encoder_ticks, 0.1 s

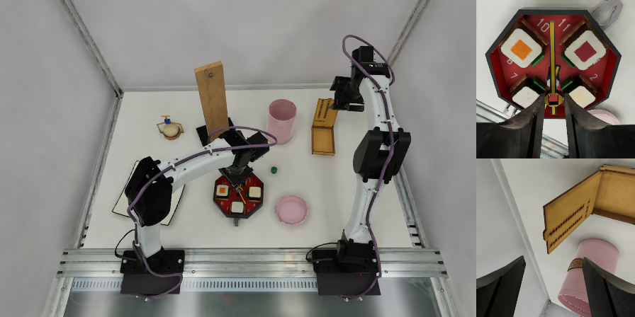R joints -6 128 128 -66 0 92, 528 -316 181, 41 -5 -91, -90 12 -41, 61. L joints -52 109 90 -72 -17 -93, 233 33 113, 20 19 -96, 67 -74 -1, 21. Camera -160 2 970, 49 3 -87, 0 -100 -3
1984,3505,3505,1293,2050,3089,61,1460,3289,3073,1232,1859,986,21

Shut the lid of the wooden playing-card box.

1984,3505,3505,1293,2050,3089,62,1459,3292,3058,1248,1856,991,0
